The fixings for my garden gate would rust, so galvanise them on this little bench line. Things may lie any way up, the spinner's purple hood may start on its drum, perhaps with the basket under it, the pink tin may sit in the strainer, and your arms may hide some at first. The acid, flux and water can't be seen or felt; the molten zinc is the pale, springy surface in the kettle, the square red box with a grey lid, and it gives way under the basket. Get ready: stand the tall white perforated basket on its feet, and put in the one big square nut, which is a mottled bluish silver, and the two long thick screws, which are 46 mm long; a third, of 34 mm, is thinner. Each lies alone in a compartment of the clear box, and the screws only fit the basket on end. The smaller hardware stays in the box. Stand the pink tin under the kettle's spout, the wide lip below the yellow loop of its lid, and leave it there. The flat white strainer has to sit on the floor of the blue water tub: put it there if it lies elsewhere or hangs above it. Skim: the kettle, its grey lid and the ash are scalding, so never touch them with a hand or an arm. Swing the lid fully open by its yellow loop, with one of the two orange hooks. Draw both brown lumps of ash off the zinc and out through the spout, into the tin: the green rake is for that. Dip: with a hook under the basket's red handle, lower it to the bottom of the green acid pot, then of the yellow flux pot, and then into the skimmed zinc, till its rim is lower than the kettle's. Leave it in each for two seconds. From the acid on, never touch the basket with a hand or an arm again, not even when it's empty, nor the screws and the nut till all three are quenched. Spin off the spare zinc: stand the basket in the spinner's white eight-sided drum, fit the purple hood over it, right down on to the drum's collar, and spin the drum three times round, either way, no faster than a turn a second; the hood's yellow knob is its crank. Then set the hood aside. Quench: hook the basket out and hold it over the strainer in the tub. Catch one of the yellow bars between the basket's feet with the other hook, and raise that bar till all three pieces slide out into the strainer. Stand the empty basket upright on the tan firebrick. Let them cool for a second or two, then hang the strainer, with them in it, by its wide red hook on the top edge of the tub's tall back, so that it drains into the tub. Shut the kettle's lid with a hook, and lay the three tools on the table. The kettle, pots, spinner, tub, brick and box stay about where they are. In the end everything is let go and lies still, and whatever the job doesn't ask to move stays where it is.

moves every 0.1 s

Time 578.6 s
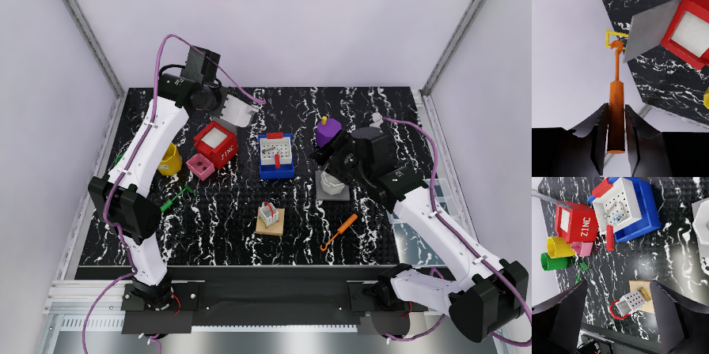C560 R534684372463557573571568483060 L464667413522575562463566434016

R515479496504499499500
R512480497504499499500 L499502499
R511480497504499499500 L499502499
R510480498504499499500 L500502499
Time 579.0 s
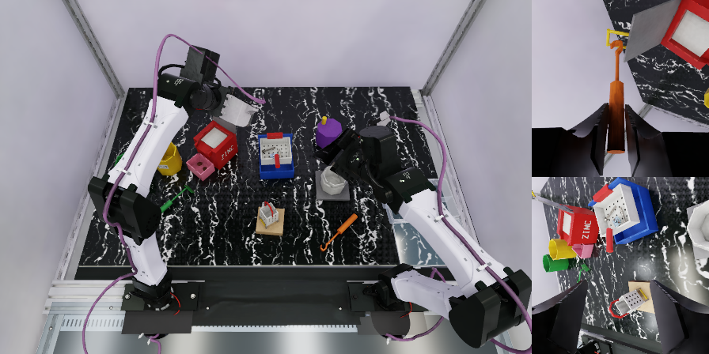C560 R537682372464556574571568483060 L463667414521575563464566434016

R508485497503499499500 L500502499
R505490497502499499500 L501502499
R503492497 L501502499
R503492497 L501502499
R503492497 L500502499
R503492497 L501502499
R503492497 L501502499
R503492497
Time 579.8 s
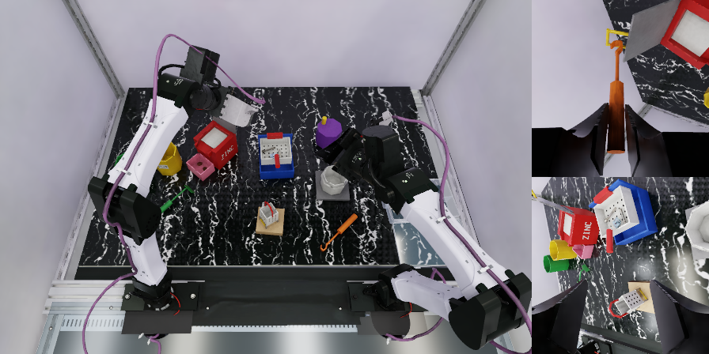C560 R538681372464556575571568484060 L463667414521575563464565434016

R503492498 L500502500
R503492499
R502493500
R501496500
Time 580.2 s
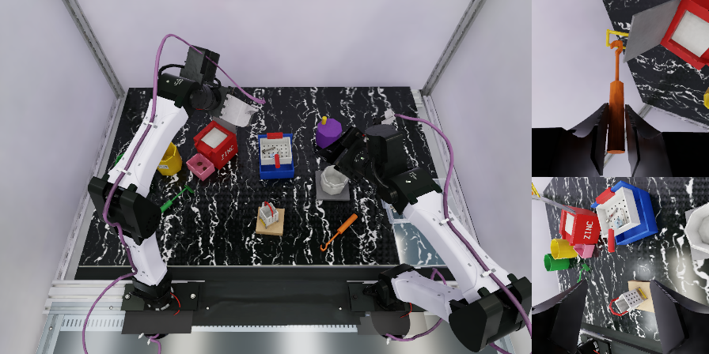C560 R539679371463555575572568485060 L463667413522575562464566434016

hold
hold
hold
hold
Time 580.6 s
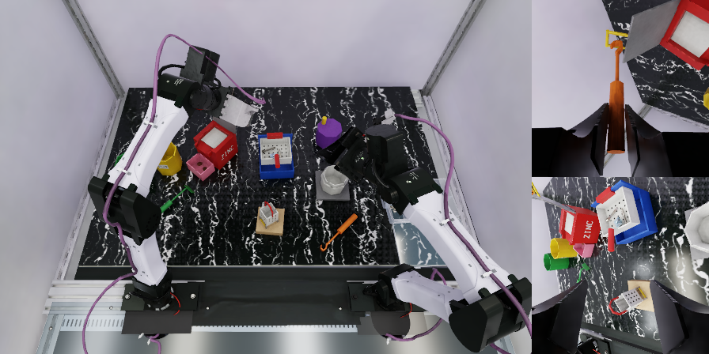C560 R539679371463555575572568485060 L463667413522575562463565434016

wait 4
L502503504
L504506507
L505508509
L506509511
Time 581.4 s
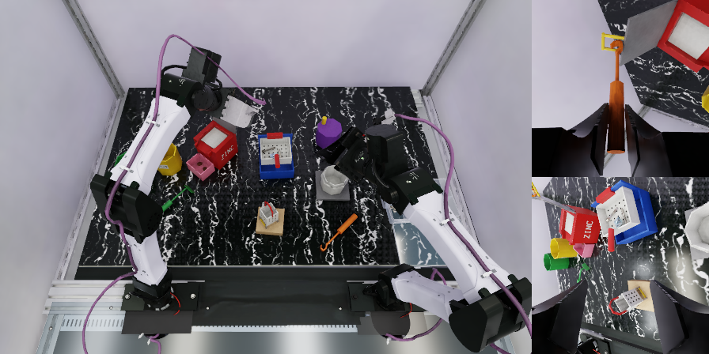C560 R539679371463555575572568485060 L464670414521576561463564433016

L507506511
L507506511
L507506511
L507505510
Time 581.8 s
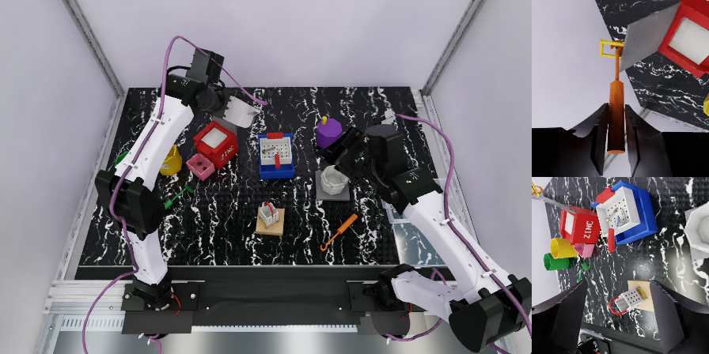C560 R539679371463555575572568485060 L464672416521577560463563432016

L506503509
L507502508
L508501508502501500490
L509502508
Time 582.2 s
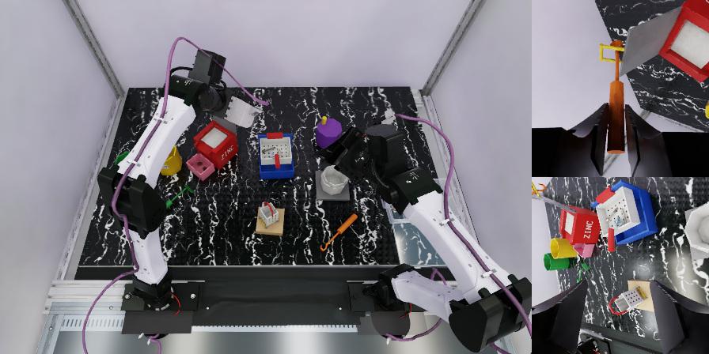C560 R539679371463555575572568485060 L465675418521577560463563432016

L506500506
L503496504502500499490
L502491503503500499490
L504491502503500499490
L504491502503500499490
L504491502503500499490
L504491502503500499490
L503491502503500499490
L502491503503500499490
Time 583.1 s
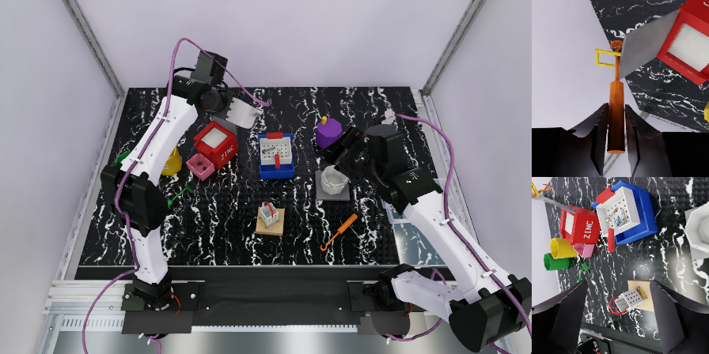C560 R539679371463555575572568485060 L465676419520578559463562431016

L501491503
L501492502
L501493502
L501496501
